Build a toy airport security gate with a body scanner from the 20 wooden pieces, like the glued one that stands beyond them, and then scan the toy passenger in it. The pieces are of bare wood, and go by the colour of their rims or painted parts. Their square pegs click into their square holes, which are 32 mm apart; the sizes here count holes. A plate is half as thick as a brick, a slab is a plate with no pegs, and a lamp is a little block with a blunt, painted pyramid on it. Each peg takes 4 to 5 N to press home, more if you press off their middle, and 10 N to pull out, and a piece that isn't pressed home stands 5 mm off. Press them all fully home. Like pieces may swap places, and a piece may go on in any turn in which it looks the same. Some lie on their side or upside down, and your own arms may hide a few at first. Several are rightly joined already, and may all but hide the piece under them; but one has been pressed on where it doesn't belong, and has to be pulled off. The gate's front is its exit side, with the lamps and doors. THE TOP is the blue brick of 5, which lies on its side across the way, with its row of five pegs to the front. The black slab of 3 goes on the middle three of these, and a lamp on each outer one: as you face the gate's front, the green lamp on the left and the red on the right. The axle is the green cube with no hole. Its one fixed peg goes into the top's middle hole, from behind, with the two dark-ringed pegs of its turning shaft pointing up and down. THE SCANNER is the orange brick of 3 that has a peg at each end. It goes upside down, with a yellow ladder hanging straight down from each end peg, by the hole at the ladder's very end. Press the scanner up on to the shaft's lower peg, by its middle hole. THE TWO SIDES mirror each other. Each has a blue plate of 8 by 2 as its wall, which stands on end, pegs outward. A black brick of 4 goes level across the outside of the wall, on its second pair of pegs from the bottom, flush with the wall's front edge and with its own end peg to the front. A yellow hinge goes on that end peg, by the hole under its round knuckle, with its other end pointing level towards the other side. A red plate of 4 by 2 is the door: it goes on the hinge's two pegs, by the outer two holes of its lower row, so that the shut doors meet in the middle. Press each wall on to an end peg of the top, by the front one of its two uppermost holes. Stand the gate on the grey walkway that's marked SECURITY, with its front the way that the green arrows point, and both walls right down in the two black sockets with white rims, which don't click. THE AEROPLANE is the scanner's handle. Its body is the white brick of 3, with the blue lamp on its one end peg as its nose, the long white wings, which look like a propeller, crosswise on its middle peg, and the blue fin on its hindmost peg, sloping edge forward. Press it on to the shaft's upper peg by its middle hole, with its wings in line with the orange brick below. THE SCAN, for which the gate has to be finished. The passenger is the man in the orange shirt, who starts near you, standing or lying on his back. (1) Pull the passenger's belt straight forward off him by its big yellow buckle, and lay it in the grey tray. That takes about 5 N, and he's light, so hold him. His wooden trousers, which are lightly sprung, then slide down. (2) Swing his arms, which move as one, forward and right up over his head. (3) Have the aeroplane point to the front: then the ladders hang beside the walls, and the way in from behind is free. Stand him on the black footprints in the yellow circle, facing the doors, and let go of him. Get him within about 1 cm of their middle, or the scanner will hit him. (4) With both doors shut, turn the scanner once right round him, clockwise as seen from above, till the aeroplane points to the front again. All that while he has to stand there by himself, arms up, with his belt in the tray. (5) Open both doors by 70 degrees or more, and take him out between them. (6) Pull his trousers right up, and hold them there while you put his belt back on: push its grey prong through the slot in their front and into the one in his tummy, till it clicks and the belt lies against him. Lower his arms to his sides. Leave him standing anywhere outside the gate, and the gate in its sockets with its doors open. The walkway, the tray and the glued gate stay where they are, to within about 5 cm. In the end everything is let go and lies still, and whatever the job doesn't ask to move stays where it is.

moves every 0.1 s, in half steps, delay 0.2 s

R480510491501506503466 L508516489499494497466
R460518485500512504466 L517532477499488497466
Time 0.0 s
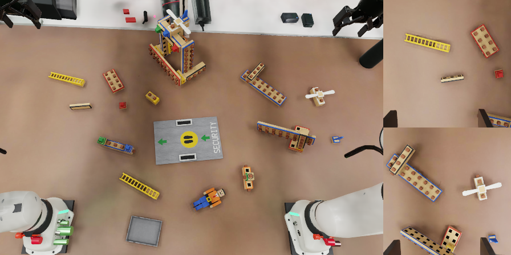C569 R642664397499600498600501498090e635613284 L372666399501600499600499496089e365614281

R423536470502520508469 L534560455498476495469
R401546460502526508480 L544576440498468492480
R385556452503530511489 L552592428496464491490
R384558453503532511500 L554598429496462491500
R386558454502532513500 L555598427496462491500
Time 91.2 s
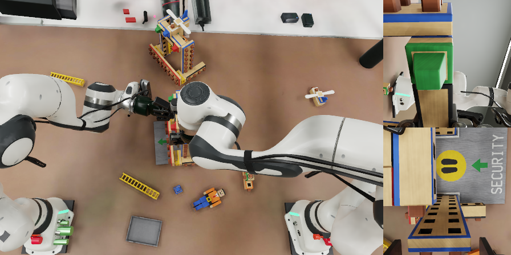C569 R508718314499600500599501511085e610610264 L500714342596495472499401514032e393627296

R500500500500500500460
R500500500500500500460
R500500500500500500460
R500500500500500500460
hold
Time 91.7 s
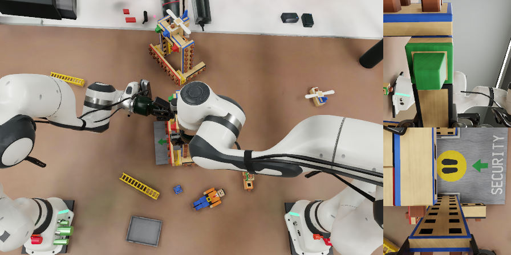C569 R508718314499600500599501511064e610610264 L500714342596495472499401514032e393626296

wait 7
R501500494503500499490 L502504492504500500490
R502500488506500501490 L502506483508500502490
R502500483508500502490 L503508477511500501490
R502500483508500502490 L504508475511500501490
R501500485506502501490 L503508477509498500490
R500500487506502501490 L504508480509498500490
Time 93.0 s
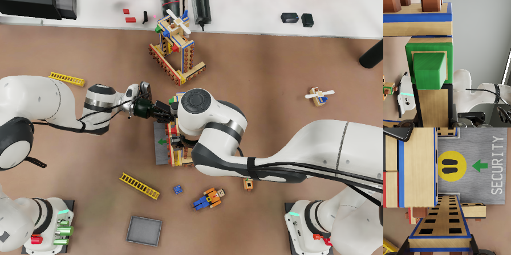C569 R509718311499600504599501511064e612609262 L500715338596497471500400507032e393625294

R500500491 L504506480509498500490
R500500496 L504506480509500500490
L504502488
L504498497
hold
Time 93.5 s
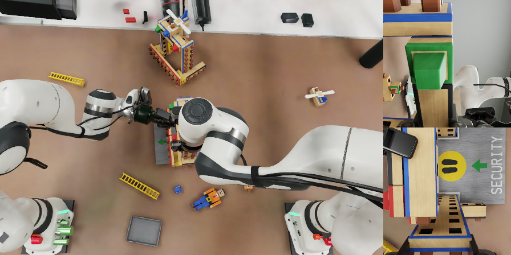C569 R509718310499600507599501511064e613609261 L501717333596501472501400500032e393624292

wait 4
R498498504497500501490
R498498508495500502490
R495496513493500501490
R494498515493500501490
R495498513 L500500500
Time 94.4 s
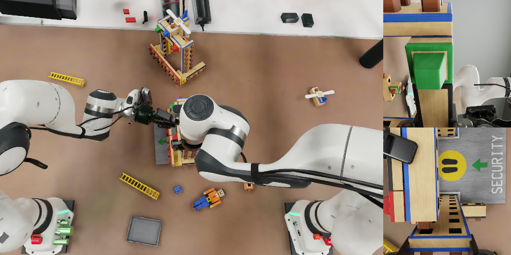C569 R509718311498600504599502510064e613609261 L501717333596500472500400500032e393624292

R498498512496500500490 L500500496
R497498510 L499500493
R496498512 L499500493
R497498514 L501500489500502500490
R498498517 L502500488
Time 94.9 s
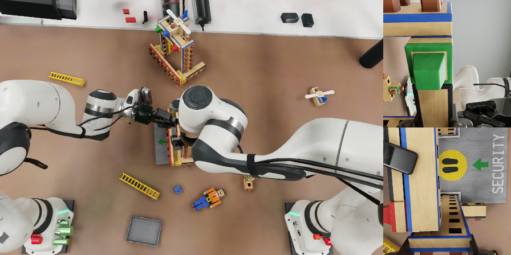C569 R509718313498600501599502510064e611610263 L501717334596500472500400500032e393624292

R497498519 L503500486
R498498520 L502500483500504500490
R498498520 L502500483
R498496521501502503490 L503500481
R497496526 L505500478500506500490
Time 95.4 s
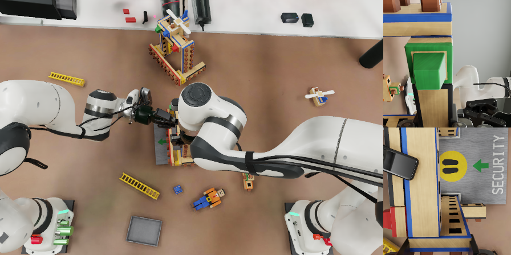C569 R508718314498600500599501510064e611610264 L501717333596500472500400500032e393624291

R496496528 L504500475500506500490
R496496528 L503500474500506500490
R500500500500500500490 L500500500500500500490
hold
hold
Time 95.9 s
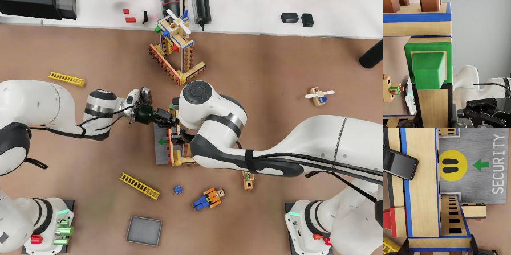C569 R509718314498600499599502510064e611610264 L501717334596500472500400500032e393624292

hold
R500500500500500500520 L500500500500500500520
R500500500500500500520 L500500500500500500520
R500500500500500500520 L500500500500500500520
R502500501500500500513 L499504502499500502513
L500504500
hold
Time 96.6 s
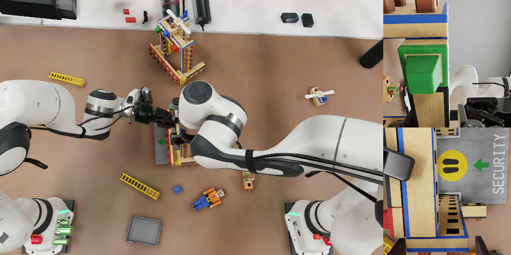C569 R509718314498600499599502510084e611610264 L501716334596500472500400500052e393624292

hold
hold
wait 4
R500478500 L478500506
R500454500 L459500512
R524426497496500498471 L429500523504500502500
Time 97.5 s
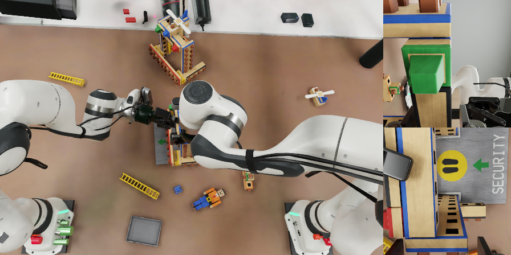C569 R509717314498600500599502510084e613610263 L501717334596501472501400500052e392623291

R545416492492502498471 L417498523505500503500
R591448488483502498474 L409504537524502518500
R623482482479502498485 L407512550540506531500
R637534483478502499495 L407514563551510544500
R623556482479502500500 L405520562553512545500
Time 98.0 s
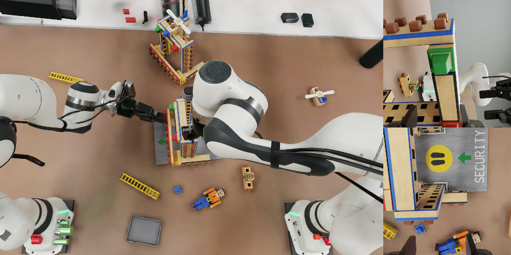C569 R526702312500599489600501508055e621607258 L479719344594518473514402482052e385620289

R598588491480502498500 L402532563552518546500
R579604506482504499500 L403534561551522548500
R571614507484502500500 L403536566549526549500
R572614501487502500500 L404536564546528550500
R574610490489502499500 L400540562540534551500
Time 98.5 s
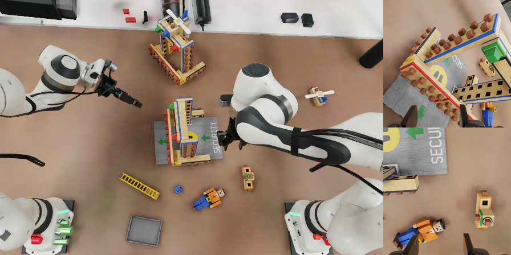C569 R553725311501596472600501506055e629606257 L453726362571568480542437435052e378615281

R576610482489502499500 L400540567538536552500
R565600481491500500500 L400544567533536552500
R554588484493500501500 L400548567531538553500
R533560489 L400548567524540556500
R524540493 L399546568521540557500
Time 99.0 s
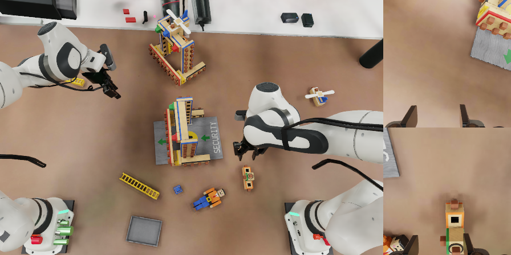C569 R572752307502593463600500505055e625607263 L426737379526596493532485407052e380616284

R508514498 L398550570518540560500
R501504498 L398552567515542560500
L399554568508540561500
L401552569505538562500
L412546562502530556500
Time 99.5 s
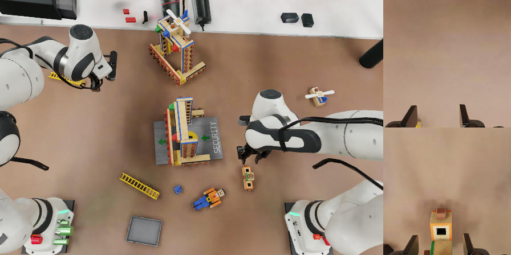C569 R575757306502593462600500504055e623608266 L400750397472596509494507400052e389624294

L427542551501524548500
L449526536497518535500
L463518526498512524500e514530524
L483504511499504511500e501510510
L492500502
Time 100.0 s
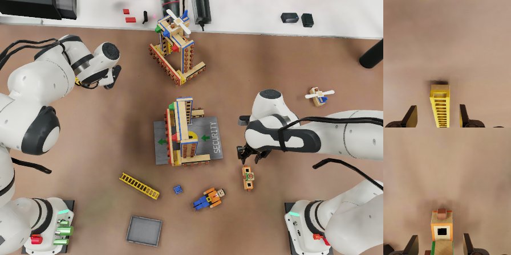C569 R575757306502593462600500504055e623608266 L383760409441579518470500405052e400636303

hold
hold
hold
hold
hold
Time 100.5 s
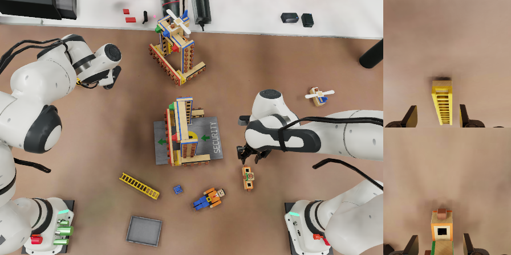C569 R575757306502593462600500504055e622608267 L382760409440578518470500404052e400638305

hold
R499514493497500501500 L490512501
R499530488497498501500 L479524505
R498548483500496500500 L469540511
R497552480 L467544511
R498546478 L471540512
R501542482 L473534513
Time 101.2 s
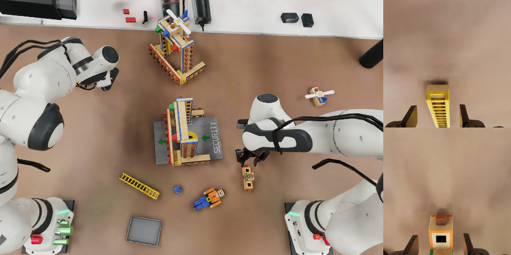C569 R574765302502592461600500506055e618610270 L377767410440578517471499404052e400640307

R500536487 L478528511
R499532488 L481524510
R498516495 L492512507
L499504506
R500496500500498500460 L503498504502498501460
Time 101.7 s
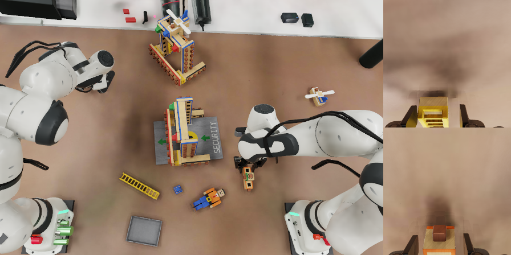C569 R575774299502592461600500506055e613612274 L371774411440578518471499404052e399644311

R500498500500498500460 L499500502502498501460
R500500500500500500460 L499500502500500500460
R500500500500500500460 L499502502500500500462
R500500500500500500468 L499500502500500500468
R500500500500500500468 L502500501500500500468
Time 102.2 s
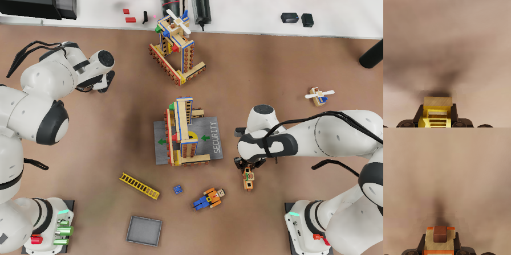C569 R574773299502592461600500507032e613612274 L371774412440578518471499404032e399645311

R502500501500500500468 L500500500500500500468
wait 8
R499478502 L503478499
R496454503 L505456498501500498490
R477420526500510500490 L538424489501498485490
R460408549498520499490 L565410476504494472490
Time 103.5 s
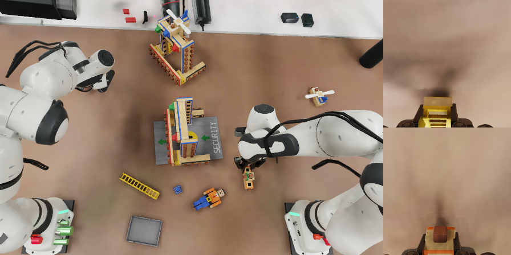C569 R574770299502592462600501507032e615611272 L372770412440578518471500404032e397641309

R447402569497524501490 L588404468502492462490
R445402573496526500490 L591408465503492461490
R442398573497530501490 L600416466502494458490
R442396573496532503490 L601416464502494458490
R447396573496536503490 L602416467501492455490
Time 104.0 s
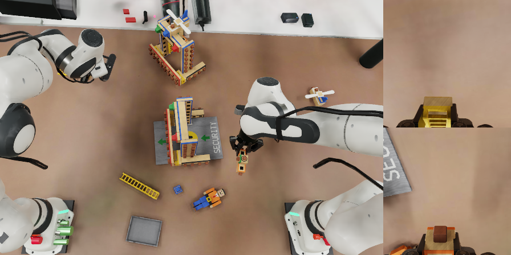C569 R561744316493592462599501484032e622608267 L394746406467592519480513403032e388625296

R452394572496540503490 L600416466500490457490
R445400577496540503490 L605420466499490456490
R438410580496538503490 L608422465499492456490
R429424589496538503490 L609424466498492453490
R428430595496540503490 L608424465496490452490
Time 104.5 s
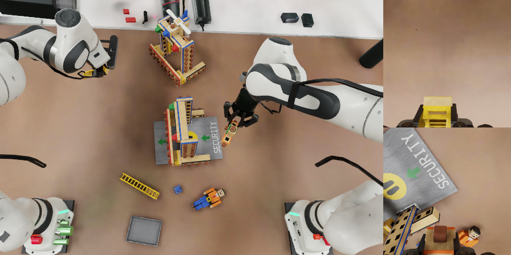C569 R548717337477591466586503449032e623609269 L423723398504598519496519402032e380616282

R426434599498542504490 L612426465496492452490
R423438601498542504490 L614426466496492452490
R419452604498544504490 L614430466494490451490
R417462607498546504490 L614432466494490451490
R417476612501548503490 L606448473495494459490
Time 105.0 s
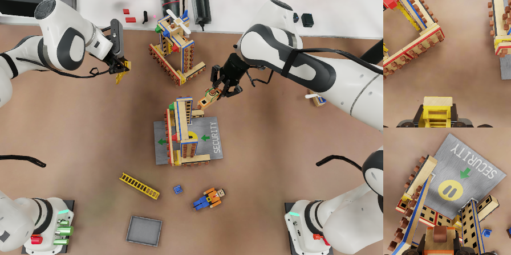C569 R529701363463590478559505420032e615614279 L452702389543589517513513402032e377612275

R415482611501546503490 L597462480496496466490
R421500596501540503490 L568484496499498481490
R429512585498536504490 L547498510501498494490
R446510546499522502490 L522504510
R453500516500508500490 L509500505
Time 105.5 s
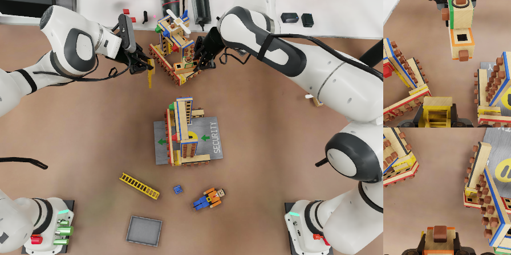C569 R509699390455589495522506403032e605622290 L473694385562576517519506402032e378612273

R474492497
R491498500
hold
hold
R495498497
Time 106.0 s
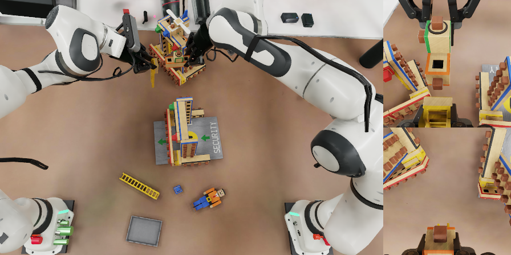C569 R504699392455589497519506402032e601626293 L475694386562576517519506402032e379613275

R496498498
hold
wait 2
L504504505502502496490
L510510507503504495490
L516510509
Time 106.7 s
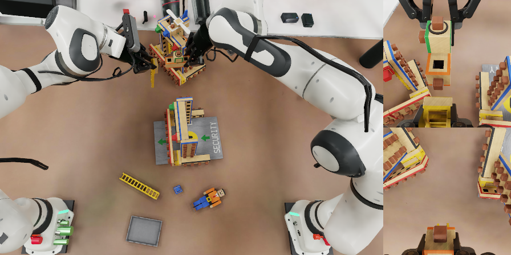C569 R504699392455589496519506402032e601626293 L475694386563576517519506402032e380613275

L519506508
L516498504
L505500503
hold
hold
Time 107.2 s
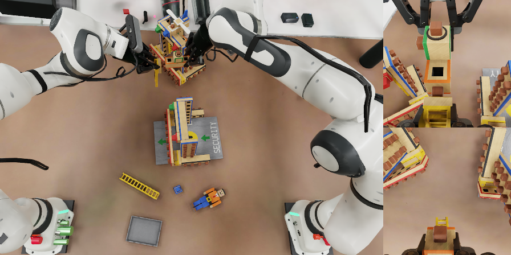C569 R504699392455589496519506402032e601626293 L477695387564575517518507402032e381614276

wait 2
L505500503
L512502504
L514502503
L514502503
R496500498 L512500502
R493498496 L513498500
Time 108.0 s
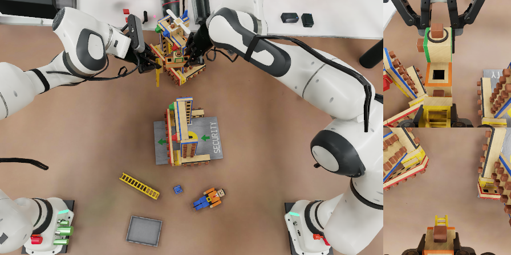C569 R504699392455589496519506402032e601626293 L479696387564575517517507402032e382614277

R488498496501500503490 L516498500
R485498494 L518498501
R483496493 L521498500
R480494491 L523496499
R478494490 L526494498
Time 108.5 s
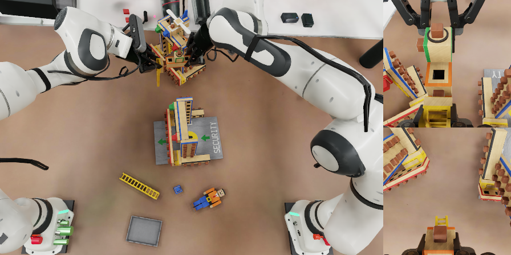C569 R504700392455589497519506402032e601626293 L480696388564575517518507402032e383614278

R500500500500500500490 L500500500500500500490
hold
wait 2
L503502499500502496490
L503502499499504488490
L504504500499504490490
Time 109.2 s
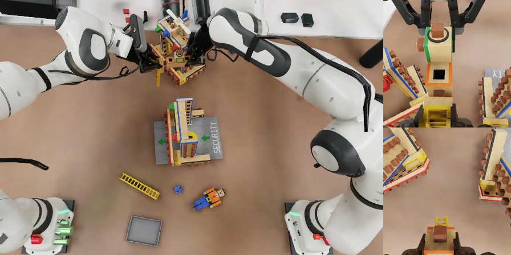C569 R505700393455589497519506402032e601626293 L480696388564575517517507402032e383615278

L504504500
L506502501
L506502501
L505502498
L506500497
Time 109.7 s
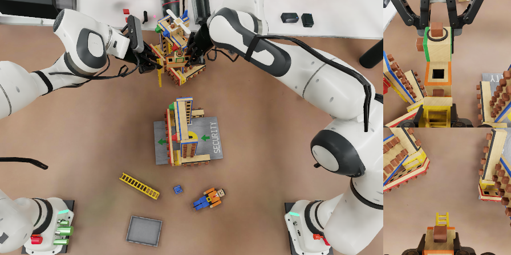C569 R505700393455589497519506402032e601626293 L480697388567572515516506401032e383615279

L506498501
L506498506
L508498502
L511498501
R497500496 L513498498
R496500495 L517498498
R493500496 L519496499
R489498494 L523496499
R485498494 L523496499
